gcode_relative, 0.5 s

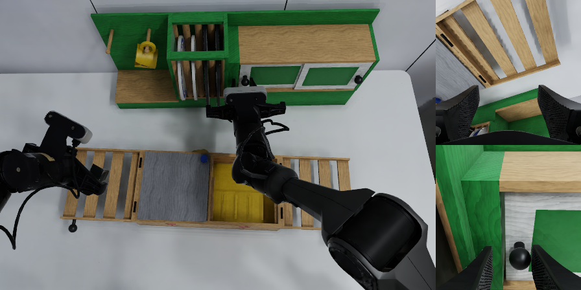R 516 -73 147, 97 0 -24, 0 -100 0, 31. L 340 247 161, 32 -19 -93, 51 86 0, 70. Camera 137 -3 799, 35 -1 -94, -5 -100 0

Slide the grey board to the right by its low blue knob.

T1 G91 G1 X-28.6 Y-10.2 Z-0.3 A0.0 B0.0 C0.0 S30.5
T2 G91 G1 X0.0 Y0.0 Z0.0 A0.0 B0.0 C0.0 S69.7
